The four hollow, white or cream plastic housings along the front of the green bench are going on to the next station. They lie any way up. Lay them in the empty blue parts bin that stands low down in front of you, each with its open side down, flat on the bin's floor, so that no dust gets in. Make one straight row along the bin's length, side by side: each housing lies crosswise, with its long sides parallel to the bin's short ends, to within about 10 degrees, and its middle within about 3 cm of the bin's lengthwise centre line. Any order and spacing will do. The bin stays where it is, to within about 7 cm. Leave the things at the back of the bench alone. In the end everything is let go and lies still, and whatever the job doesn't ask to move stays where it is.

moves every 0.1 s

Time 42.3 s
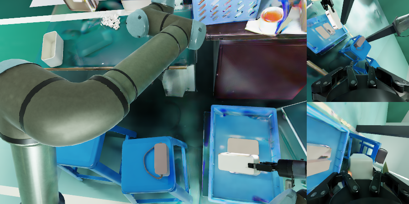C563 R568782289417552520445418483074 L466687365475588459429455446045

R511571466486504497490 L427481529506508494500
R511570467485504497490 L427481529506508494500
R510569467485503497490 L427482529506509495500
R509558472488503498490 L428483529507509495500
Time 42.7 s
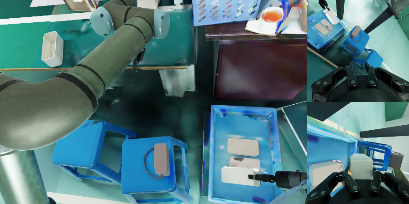C563 R572808277420558513441419501074 L439681376478592469420465452045

R507548476490503498490 L428484529507509494500
R504529486494502499490 L427485529506509494500
R502517492496501499490 L427486530506509494500
R501505498 L427487531506509494500
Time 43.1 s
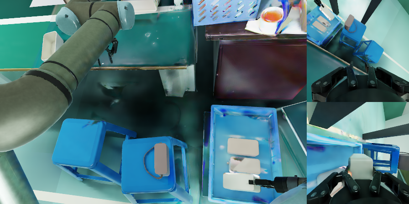C563 R573818272421560511440420508074 L413676387482596479412475459045

R500502499 L427490531506509494500
L428491531506509494500
L428492531507509494500
L428494531507509494500
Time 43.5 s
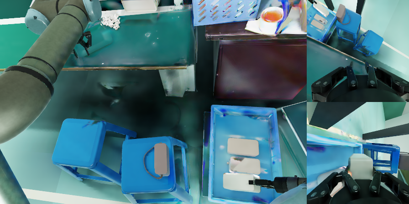C563 R573819271421560511440420509074 L386673399488599488406485468045

L427494532506509494500
L428496533506509494500
L428497532506509494500
L435499529506508495500
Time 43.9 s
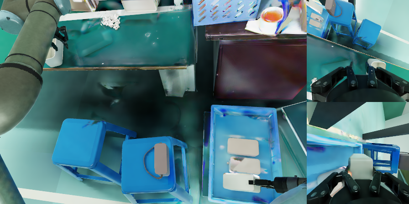C563 R573819271421560511440420509074 L360671411495600498403495478045

L441499526505507495500
L459500518503505497500
L472500511502504498500
L489500503
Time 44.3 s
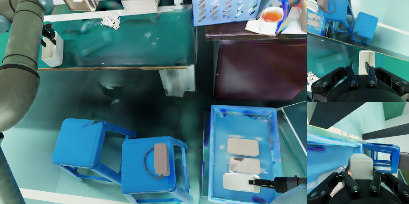C563 R573819271421560511440420509074 L346670417499600502401499485045

L494500501
hold
hold
hold
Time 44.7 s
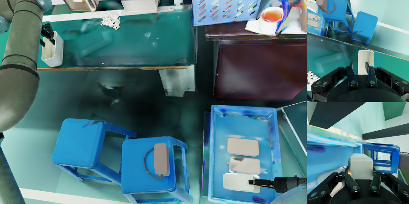C563 R573819271421560511440420509074 L345670418499600503401500485045

hold
R500507500 L499508499
R499514501 L500516499
R498528502 L500526500
R496538503 L500531500
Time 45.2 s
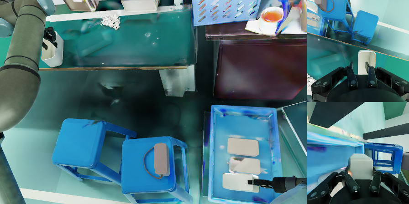C563 R573825272421560511440420509074 L345677417499600503401500485045

R497538502 L500529500
R497532501 L500523500
R499522500 L500519501
R499518500 L500519501
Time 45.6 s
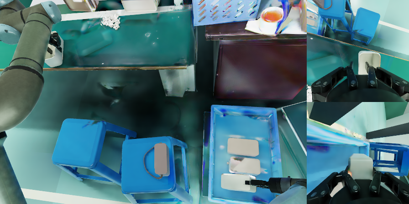C563 R572837272421560511440420509074 L345685418499600503401500485045

R500510500 L500514500
R500506500 L500509500
L500504500500500500460
L500502500500500500460
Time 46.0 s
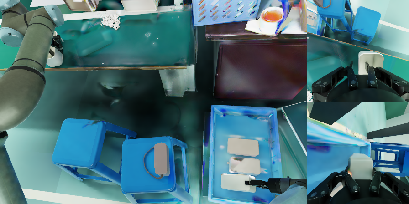C563 R572839272421560511440420509074 L345688418499600502401500485035

L500500500500500500460
L500500500500500500475
L500500501500500500491
hold
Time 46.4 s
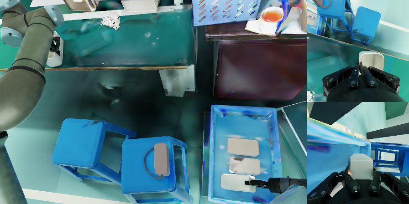C563 R572839272421560511440420509074 L345688418499600502401500485004

hold
hold
hold
R500500500500500500514 L500495500
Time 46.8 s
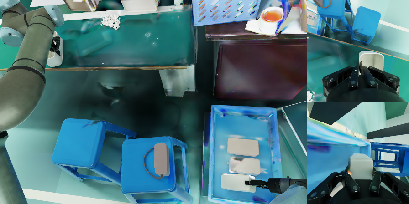C563 R572839272421560511440420509074 L345688418499600502401500485004

R500501500500500500514 L500491500
R501503500500500500514 L507482498502501500497
R503505500500499500508 L514474496503503501497
R508512499 L533470491507509503497
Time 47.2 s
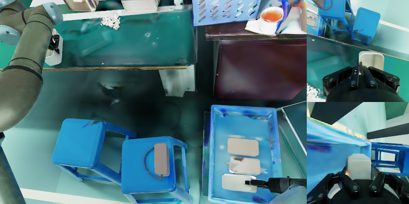C563 R573840272421560510440420508087 L349683416499600504401499487004

R512518498 L546473488510513504497
R516525497 L562478482514518505497
R517526497500501499500 L568482480515519505497
R519523497499501494500 L574486477516521506497
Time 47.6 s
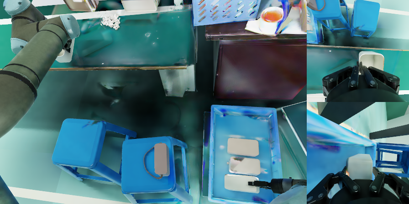C563 R578849271422561510439421508087 L371676410495598521401493509004

R520517497499500490500 L573486478516521506497
R518505498498500486500 L573489477517521507497
R513495498498500486500 L573490476517521507497
R509477499498500490500 L573493475517521507497
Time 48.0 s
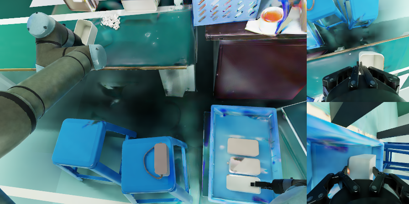C563 R584850270432573509428432510087 L398674401496591542407480532004

R509466501499500494500 L573493474516522506497
R506451505500499500500 L573496473517522506497
R503443509500499503500 L573497473517522506497
R498435519499497508500 L572500472517522507497
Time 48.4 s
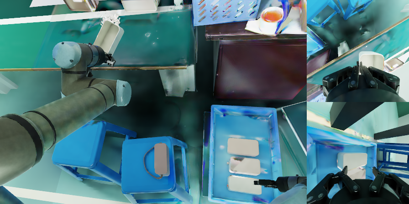C563 R585832272432573507428431510087 L425673391503580561422464551004

R493433525498496511500 L572502471517523507497
R490431531497494514500 L572504470517523507497
R488430532497494515500 L572507470517523507497
R487429534497494516500 L571510469517523507497
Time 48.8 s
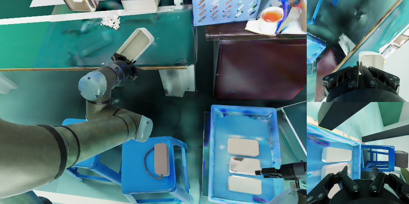C563 R580807283419559499441420508087 L451675380517566574443446561004

R487430534498494516500 L570512467518523507497
R488430534498494516500 L569514466518523507497
R488430534498494515500 L569516466517523507497
R487429534497494515500 L568519465517524507497
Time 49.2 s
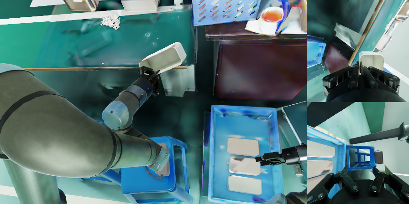C563 R575781295409541491459409507087 L477680368534550579467428560004

R487429534497494516500 L567521464517524507497
R487430534498494516500 L566524463518524507497
R488430534498494516500 L565524463518523507497
R487430534498494515500 L564527463518523507497
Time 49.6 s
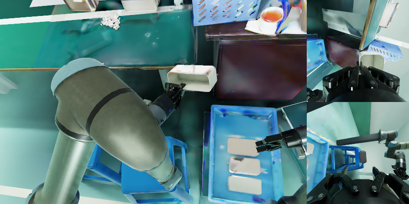C563 R569755307404520482478403508087 L501689355554537576491413548004

R487429534497494516500 L563528462517523507497
R487429534498494516500 L561531462517524507497
R487429534498494516500 L560531461517524507497
R487429534498494515500 L552529465516521506497
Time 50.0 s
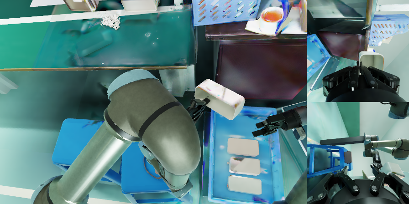C563 R564729319403499474498401511087 L523700341572527563511405528004

R487430534497494515500 L545526470513517505497
R488436531498494514500 L529517481509511503497
R489443527498495513500 L518510488505507502497
R492462518499497509500 L507503495502503501497
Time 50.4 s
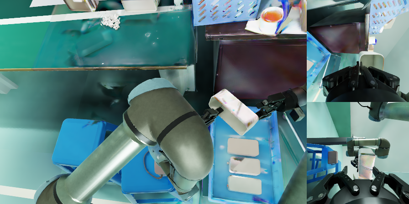C563 R560706330407482468514402514087 L534706334579524556518403516004

R495475512499498506500 L503501497
R498490505
R499496502
hold
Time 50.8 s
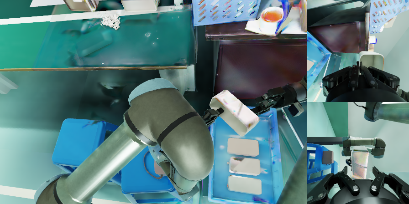C563 R559702332408478466518403515087 L534707334580524555519403516004

hold
R496499496
R491497493
R483494489
R478492489
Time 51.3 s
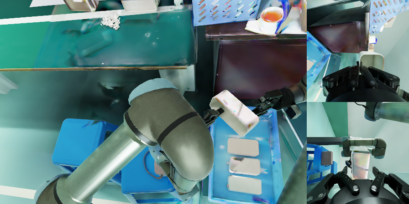C563 R555701329408478467518403516087 L534707334580524555519403515004

R478492490
R482493494
R485494495
R485495495
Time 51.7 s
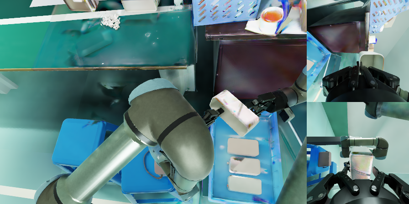C563 R548699326408478467518403516087 L534707334580524555519403515004

R486496496
R488496497
R493497499
R497497500
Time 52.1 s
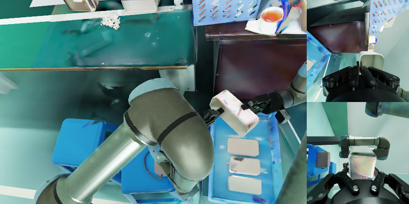C563 R545698325408478467518403516087 L534707334580524555519403515004

R500498501500500500460
R501498501500500500460
R501499501500500500460
R500500501500500499460
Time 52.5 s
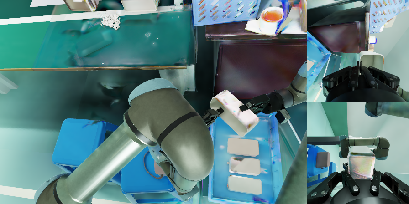C563 R545698325409477466518403516073 L534707334580524555519403515004

R500500501500500499460
R500500501500500500460
hold
hold
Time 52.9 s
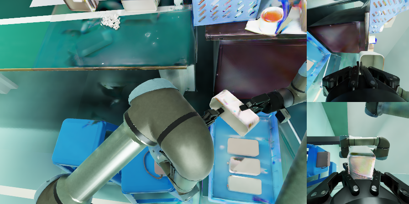C563 R545698325408478466518403515073 L534706334580524555519403515004

L500500500500500500540
L500500500500500500540
L499500499500500500540
L499500500500500500526
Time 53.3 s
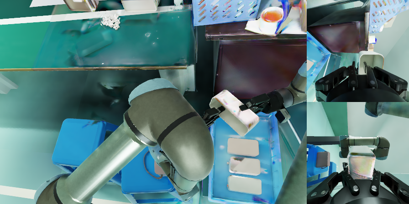C563 R545698325408478467518403516073 L534706333580524555518403515038

L495499497500500500513
L492499495
R503501501 L480494491500499501540
R506502502501500499490 L472491488499499502540
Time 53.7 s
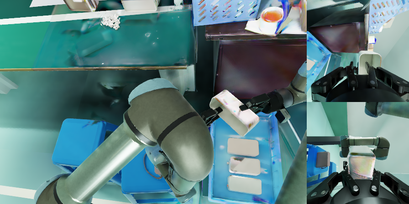C563 R545698325409478466518403516073 L530705331580524555519403515053

R513514506504499497490 L458483495497498505540
R518525509507497495490 L451478504496498508528
R521545513514495492490 L444471519494497513515
R521558514518494490490 L442469527493496516500
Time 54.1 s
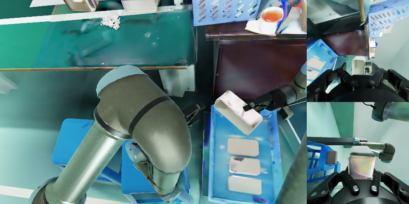C563 R551709329409489460510401504073 L512697334574537556530407522088

R521570516522492488490 L440466534492495518500
R521573517523492487490 L439467534492495518500
R520575517524491486490 L440466534492496517500
R519574517524492486490 L440467534492496517500
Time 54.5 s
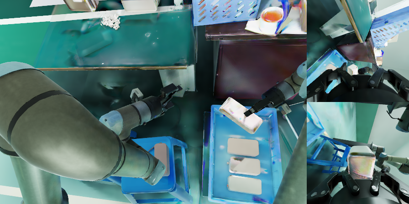C563 R559736335414517452495403475073 L490684346560559555548419533088

R519575517523491485490 L441466534492496517500
R519575517524492486490 L441466534492496517500
R520575518524491486490 L440466534493496517500
R520574518524491486490 L439466534493495518500
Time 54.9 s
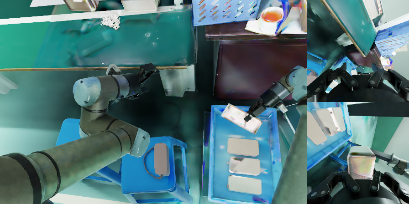C563 R566764341425547453483418445073 L468672359542575550563436544088

R520574518523491486490 L439466534492495518500
R519574517524492486490 L439465534492495518500
R519575517524492486490 L443468532492496516500
R519574517524492486490 L447471529493496515500
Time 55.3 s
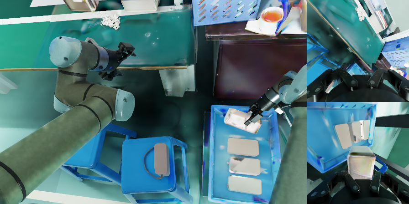C563 R573792348441573464477443421073 L446660371522587544572455553088

R520574518523491486490 L462480521495497511500
R520574518524491486490 L473486514497498508500
R520574518524491486490 L488495506498499503500
R520573518524492487490 L494498503
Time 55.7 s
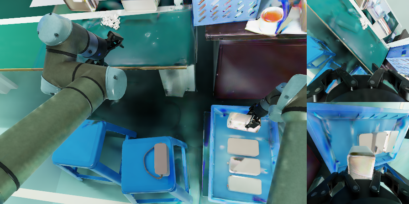C563 R581819355459590484480474406073 L437654376513590541574464556088

R518566517521492488490 L499502500
R516560515519493489490 L499502500
R511541511513495492490 L499502500
R507528507509497495490 L499502500
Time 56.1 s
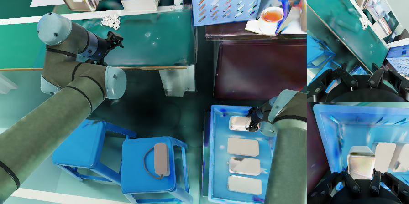C563 R586838360471596500485496401073 L437654376513590541574464557088

R503511504504499498490
R502505501
hold
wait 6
R500505501
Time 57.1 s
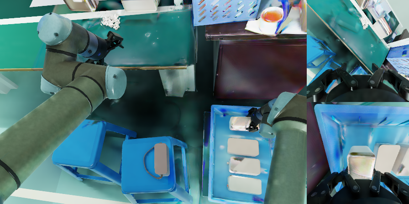C563 R587841360472596503486500401073 L437655376513591540574464557088

R500511500
R500526498
R499537495
R499539496
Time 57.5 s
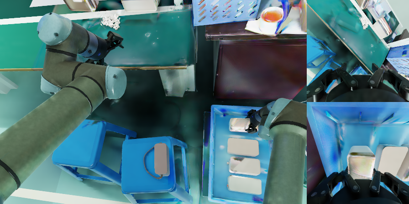C563 R587850360472596504486500401073 L437655376513591540574464557088

R499535496
R499525498
R499520498
R499511498
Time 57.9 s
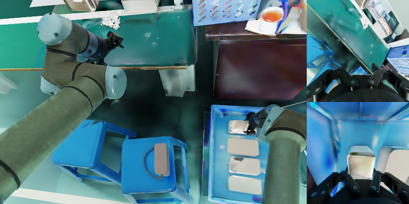C563 R587859360472596504486500401073 L437655376513591540574464557088

R499507498
R499503498500500500515
R499503499500500500515
R499502499500500500515
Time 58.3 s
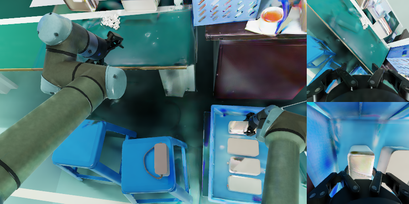C563 R587860360472596504486500401083 L437655376513591540574464557088

R499502499500500500510
R499495498
R499488498
R500472500
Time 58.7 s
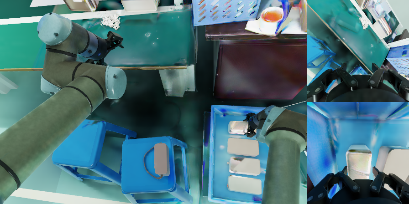C563 R586858359472596504486500401087 L437655376513591540574464557088

R502459504
R509446503
R515441502
R526436501
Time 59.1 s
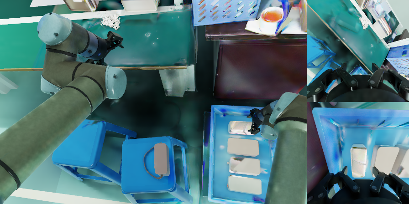C563 R590839359472596504486500401087 L437655376513591540574464557088

R532436500
R536441500
R533448499
R524463500
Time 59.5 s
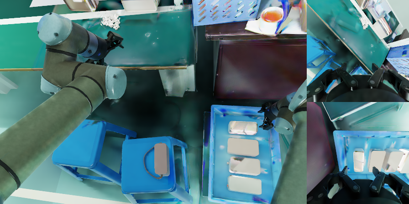C563 R600820358472596504486500401087 L437655376513591540574464557088

R516475500
R507489501
R504494501
R501498501
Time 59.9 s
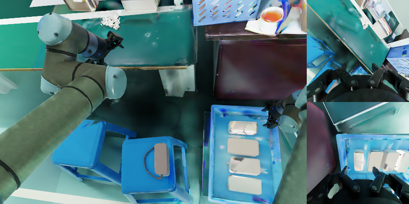C563 R604815358472596504486500401087 L437655376513591540574464557088

R501498501
hold
R501499502
hold
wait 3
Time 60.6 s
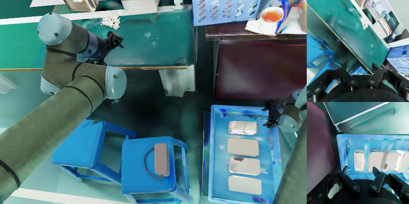C563 R604814358472596504486500401087 L437655376513591540574464557088

hold
hold
hold
hold
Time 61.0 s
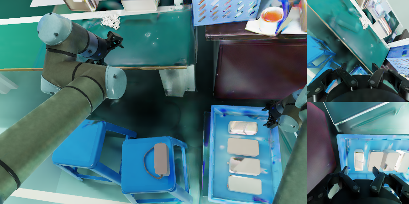C563 R604814358472596504486500401087 L437655376513591540574464557088

hold
hold
hold
hold
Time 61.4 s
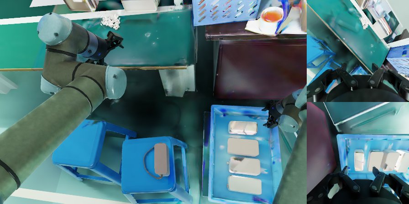C563 R604814358472596504486500401087 L437655376513591540574464557088

hold
hold
hold
hold
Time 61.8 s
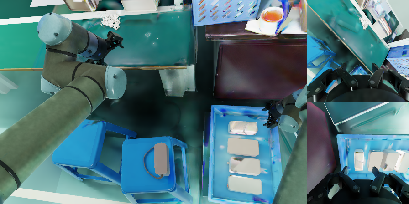C563 R604814358472596504486500401087 L437655376513591540574464557088

done
